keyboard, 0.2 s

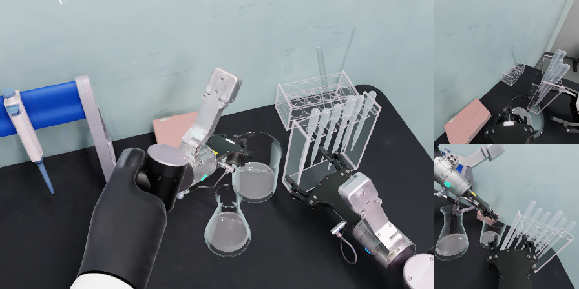R 162 678 471, -55 8 83, 77 -34 54, 69. L 39 689 538, 47 55 69, 83 0 -56, 8. Camera 799, 0 79 61, 100 0 0

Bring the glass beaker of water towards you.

L> a1 x8
